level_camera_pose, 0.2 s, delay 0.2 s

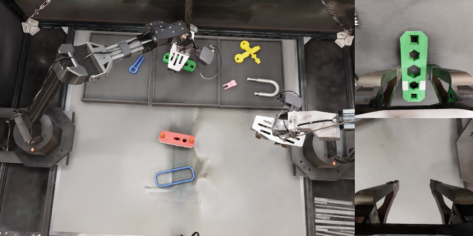R 287 959 163, 0 100 -1, 93 0 -36, 49. L 11 1043 462, 0 100 -1, -35 -1 -94, 38. Camera 1061, 0 97 23, 100 0 0
R572740291500600499593500464049 L503761366500600499465499406038

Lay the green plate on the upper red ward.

L502746366501600500479501402000
